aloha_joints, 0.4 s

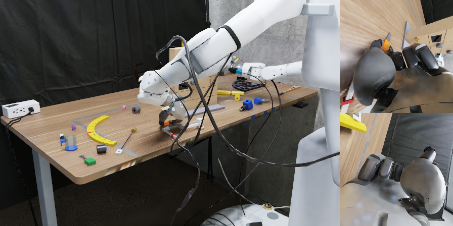R joints -49 -30 -20 -78 38 16 4, 655 -183 186, 39 92 1, -84 35 41, 95, tips -95 -112 222, -93 -224 221, -38 -138 130, -17 -140 127, 0 -149 119. L joints 53 67 31 -94 134 -8 58, 454 254 11, 83 -13 -54, -16 -99 -2, 20, tips -53 156 217, -55 186 219, -22 149 125, -2 151 121, 15 158 110. Camera -520 1135 496, 69 -64 -32, -68 -73 0
[0.921, 1.172, 0.537, -1.648, 2.344, -0.134, 1.008, 0.21, -0.053, 0.156, 0.217, -0.055, 0.186, 0.219, -0.022, 0.149, 0.125, -0.002, 0.151, 0.121, 0.015, 0.158, 0.110, -0.847, -0.526, -0.356, -1.359, 0.669, 0.279, 0.066, 1.00, -0.095, -0.112, 0.222, -0.093, -0.224, 0.221, -0.038, -0.138, 0.130, -0.017, -0.140, 0.127, 0.000, -0.149, 0.119]

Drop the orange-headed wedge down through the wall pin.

[0.937, 1.228, 0.510, -1.713, 2.294, -0.164, 0.990, 0.00, -0.053, 0.156, 0.217, -0.055, 0.187, 0.219, -0.022, 0.149, 0.125, -0.002, 0.151, 0.121, 0.015, 0.158, 0.110, -0.899, -0.581, -0.357, -1.376, 0.615, 0.355, 0.101, 1.00, -0.095, -0.112, 0.222, -0.093, -0.224, 0.221, -0.038, -0.138, 0.130, -0.017, -0.140, 0.127, 0.000, -0.149, 0.119]
